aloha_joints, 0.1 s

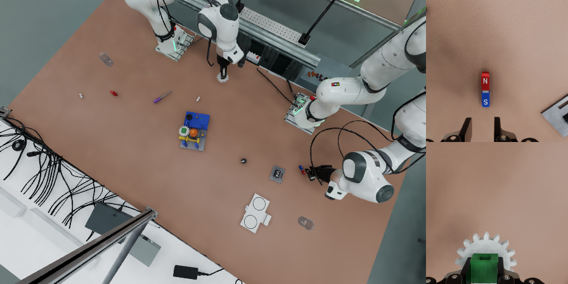R joints 41 1 40 -137 -6 140 -36, 90 -37 155, 4 2 -100, 86 51 5, 29. L joints 29 -5 -3 -156 -13 136 -19, 306 652 84, -14 -21 -97, 82 -57 0, 27. Camera 594 201 971, -16 -10 -98, -51 86 -1
[0.514, -0.081, -0.047, -2.724, -0.219, 2.370, -0.336, 0.30, 0.712, 0.011, 0.696, -2.397, -0.103, 2.439, -0.626, 0.32]

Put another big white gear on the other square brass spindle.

[0.514, -0.081, -0.047, -2.724, -0.219, 2.370, -0.336, 0.30, 0.635, 0.175, 0.613, -2.221, -0.161, 2.383, -0.729, 0.00]
